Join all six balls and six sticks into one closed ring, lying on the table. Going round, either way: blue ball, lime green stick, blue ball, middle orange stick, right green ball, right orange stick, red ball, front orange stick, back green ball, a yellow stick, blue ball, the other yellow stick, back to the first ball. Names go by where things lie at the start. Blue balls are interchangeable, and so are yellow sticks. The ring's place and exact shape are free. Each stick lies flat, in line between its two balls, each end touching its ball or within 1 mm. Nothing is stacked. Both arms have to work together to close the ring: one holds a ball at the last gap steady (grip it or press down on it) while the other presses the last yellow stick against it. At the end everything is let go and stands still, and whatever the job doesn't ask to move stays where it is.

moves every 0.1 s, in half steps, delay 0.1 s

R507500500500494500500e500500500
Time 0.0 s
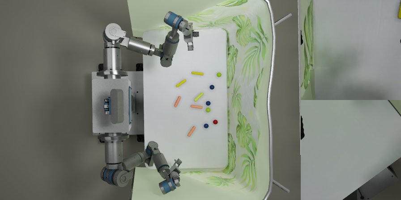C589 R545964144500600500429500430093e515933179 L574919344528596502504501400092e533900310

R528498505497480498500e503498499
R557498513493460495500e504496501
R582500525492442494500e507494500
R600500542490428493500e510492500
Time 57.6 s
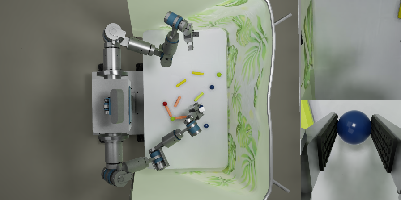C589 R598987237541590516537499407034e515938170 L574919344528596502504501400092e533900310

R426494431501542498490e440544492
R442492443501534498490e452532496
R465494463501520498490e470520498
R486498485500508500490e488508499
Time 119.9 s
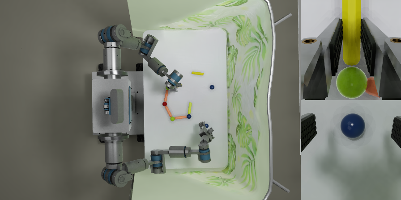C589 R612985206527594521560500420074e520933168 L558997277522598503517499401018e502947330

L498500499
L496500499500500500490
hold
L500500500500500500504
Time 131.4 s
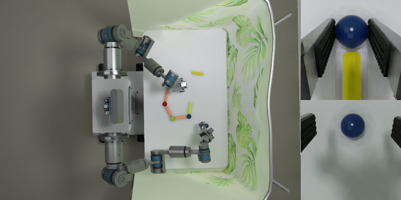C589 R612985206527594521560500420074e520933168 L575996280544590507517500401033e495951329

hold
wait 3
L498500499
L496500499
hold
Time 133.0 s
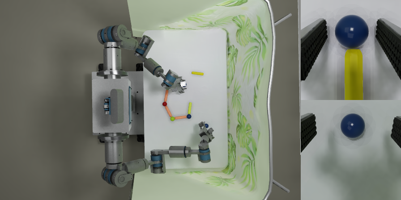C589 R612985206527594521560500420074e520933168 L574996281544590507517500401051e495951329

hold
L500478500
L500456500
L501442498500500500524
L501438498500502500524
L501464498498502499516
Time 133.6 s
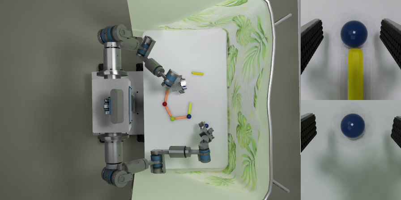C589 R612985206527594521560500420074e520933168 L573988281543590508517500401065e498949328

L503490499
hold
hold
hold
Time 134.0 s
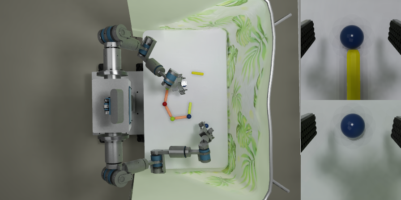C589 R612985206527594521560500420074e520933168 L574985281544590507517499401073e500948327

Le501500498
L500500500500498500500e499500497
L500500500498494499500e499500497
L501498498496492499500e499500497
L502498497494490498500e499500497
L502498497493488500500e499500497
L504498498491486499500e499500497
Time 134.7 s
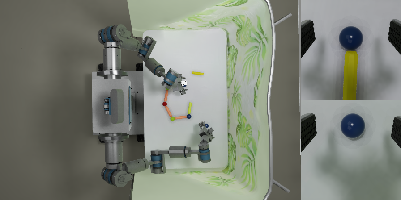C589 R612985206527594521560500420074e520933168 L574984281544590506523495403073e500948327

L504496498490482498500e499500497
L504496498488482499500e498500496
L504496498488480499500e499500494
L505496496487476498500e498500496
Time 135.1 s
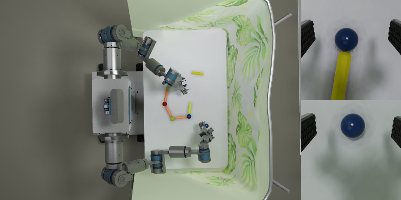C589 R612985206527594521560500420074e520933168 L575984280544590505537487408073e499948326

L507496497485476497500e498500496
L507496497484474499500e496500495
L507496497483472500500e497500493
L508494496481470499500e497500493
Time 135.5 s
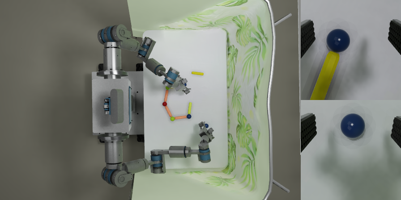C589 R612985206527594521560500420074e520933168 L576982280544590503554476419073e499948326

L507496497481468499500e496500495
L507496497481466499500e496500495
L509494497480466498500e496500495
L509494497477464498500e496502495
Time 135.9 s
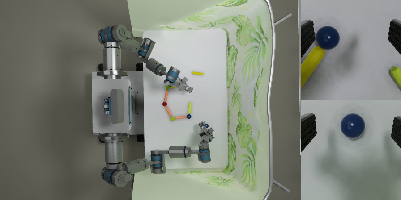C589 R612985206527594521560500420074e520933168 L578982279545589501572465440073e498948324

L508494498477462498500e496500495
L508494498478462500500e496500492
L508494498476460500500e497500491
L509494497476458500500e496500492
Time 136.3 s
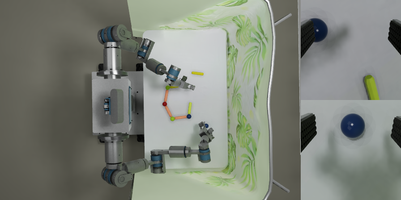C589 R612985206527594521560500420074e520933168 L580980279546589498585456471073e497948323

L510496500474458502500e497500493
L510494500473456501500e495500494
L510494500473456501500e495500494
L510496500473456501500e496500492
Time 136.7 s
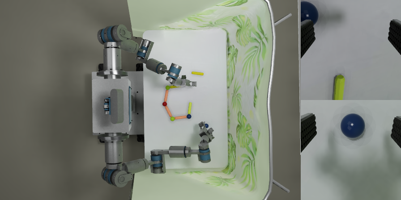C589 R612985206527594521560500420074e520933168 L582979279546589496589455510073e497948322

L512496501472454502500e496500492
L510494502472452502500e497498491
L510494502472452502500e496500492
L510496502471452504500e496500492
